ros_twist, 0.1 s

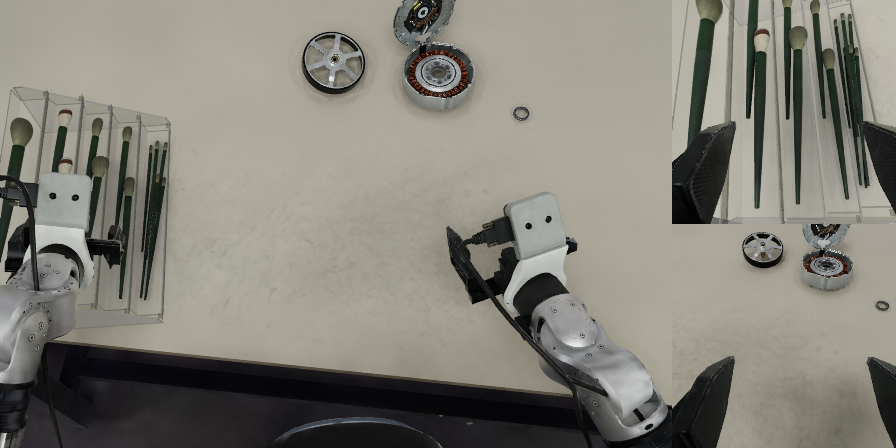R 344 -165 126, 91 25 -32, 26 -96 0, 82. L 369 274 127, 74 11 -66, -7 -97 -24, 73. Camera 0 4 849, 44 -1 -90, -7 -100 -2

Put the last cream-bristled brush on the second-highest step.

right_twist: {linear: {x: 0.000, y: 0.000, z: 0.000}, angular: {x: 0.00, y: 0.00, z: 0.00}}
right_gripper: {position: 0.082}
left_twist: {linear: {x: -0.007, y: -0.128, z: 0.015}, angular: {x: -0.14, y: -0.24, z: -0.34}}
left_gripper: {position: 0.082}
